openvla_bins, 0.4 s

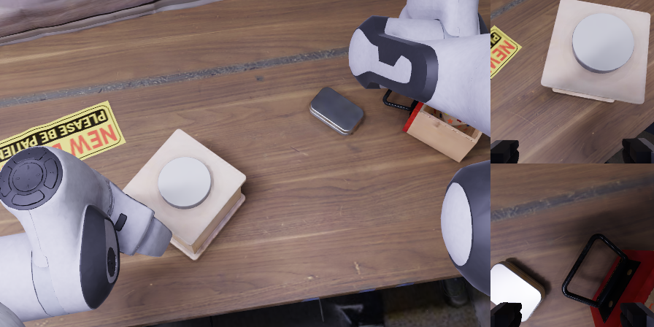R 276 -157 1036, -1 36 93, 100 5 -1, 76. L -193 84 863, 9 25 96, 90 39 -19, 76. Camera 1018, 0 -38 -93

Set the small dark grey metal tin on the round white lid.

104 133 127 128 106 74 255 91 141 111 146 151 151 255
